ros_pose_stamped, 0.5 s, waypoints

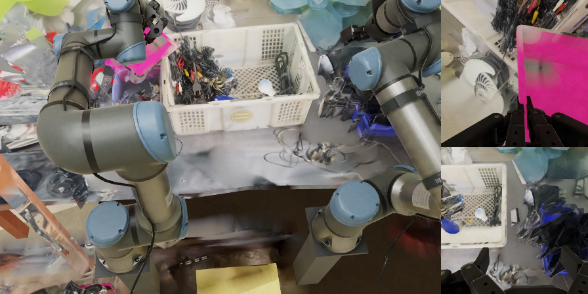R 375 -385 444, 50 0 -87, 1 -100 0, 88. L 621 204 336, 59 -14 -80, -50 72 -49, 4. Camera -403 75 1211, 53 -5 -85, -9 -100 0
right_pose: {position: {x: 0.3752, y: -0.3851, z: 0.4441}, orientation: {x: 0.966, y: 0.006, z: 0.258, w: 0.000}}
right_gripper: {position: 0.0876}
left_pose: {position: {x: 0.6210, y: 0.2042, z: 0.3365}, orientation: {x: -0.333, y: 0.887, z: -0.177, w: 0.267}}
left_gripper: {position: 0.0041}

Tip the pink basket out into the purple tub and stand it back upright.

left_pose: {position: {x: 0.6322, y: 0.2050, z: 0.3451}, orientation: {x: -0.369, y: 0.914, z: -0.149, w: 0.081}}
left_gripper: {position: 0.0001}
